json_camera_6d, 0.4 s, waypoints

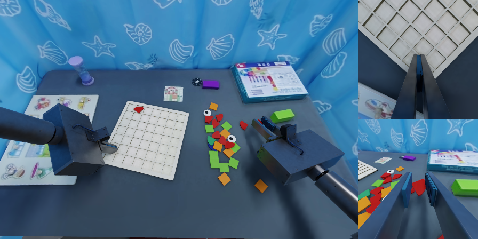R 233 10 467, -31 -58 75, 95 -24 21, 22. L -193 84 466, 28 32 91, 49 76 -42, 0. Camera 468, 1 -50 -87
{"right": {"position": [0.233, 0.010, 0.467], "rotation": [-0.059, -0.777, -0.627, 0.948, -0.240, 0.207], "gripper": 0.022}, "left": {"position": [-0.193, 0.084, 0.466], "rotation": [0.824, -0.564, -0.054, 0.494, 0.762, -0.419], "gripper": 0.000}}

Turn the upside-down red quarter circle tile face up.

{"right": {"position": [0.239, 0.007, 0.470], "rotation": [0.146, -0.813, -0.563, 0.947, -0.051, 0.319], "gripper": 0.000}, "left": {"position": [-0.193, 0.084, 0.466], "rotation": [0.824, -0.564, -0.055, 0.494, 0.762, -0.418], "gripper": 0.000}}
